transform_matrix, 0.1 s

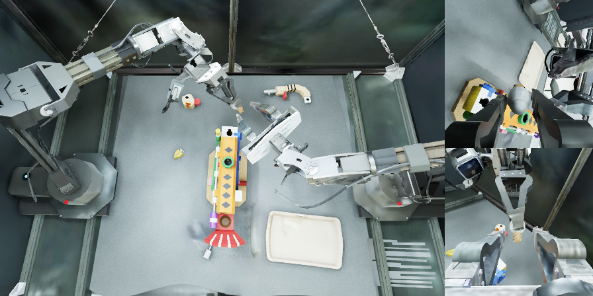R 138 -24 262, 76 54 -36, 63 -75 20, 35. L 172 3 241, -52 -59 -61, -57 -29 77, 25. Camera -146 29 828, 32 1 -95, 1 -100 0
right matrix: 0.160 0.627 0.762 0.138 0.376 -0.752 0.541 -0.024 0.913 0.200 -0.356 0.262; gripper: 0.035
left matrix: 0.635 -0.571 -0.521 0.172 -0.750 -0.293 -0.593 0.003 0.186 0.767 -0.615 0.241; gripper: 0.025

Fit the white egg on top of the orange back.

right matrix: 0.155 0.631 0.760 0.133 0.392 -0.746 0.539 -0.028 0.907 0.214 -0.363 0.259; gripper: 0.036
left matrix: 0.635 -0.571 -0.521 0.172 -0.750 -0.294 -0.592 0.003 0.185 0.767 -0.615 0.241; gripper: 0.000
